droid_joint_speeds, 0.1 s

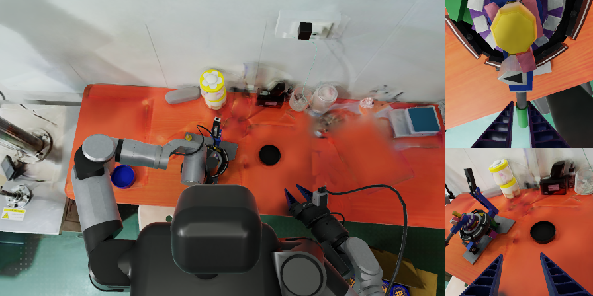R joints 66 -54 -16 -139 28 -17 -4, 226 -279 214, 82 42 -39, 32 -90 -29, 50. L joints -88 42 -88 -114 77 75 23, 267 55 115, 3 1 -100, -48 -88 -2, 20. Camera 41 -34 1244, 31 0 -95, -1 -100 0

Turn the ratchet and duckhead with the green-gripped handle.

[0.00, 0.00, 0.00, 0.00, 0.00, 0.00, 0.00, 0.51, -0.08, 0.08, -0.09, 0.05, 0.03, 0.02, 0.88, 0.82]
